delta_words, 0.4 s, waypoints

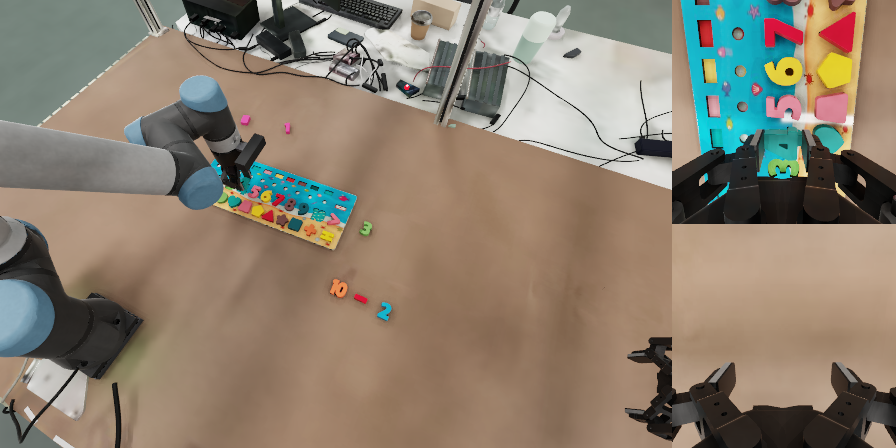R 510 601 -7, 0 100 0, -43 0 -91, 85. L -255 702 488, 0 100 0, -38 0 -93, 32. Camera 760, 0 89 45, 100 0 0

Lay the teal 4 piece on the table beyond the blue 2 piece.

R right 0 open 1 L right 137 up 8 near 55 cw 1 close 32
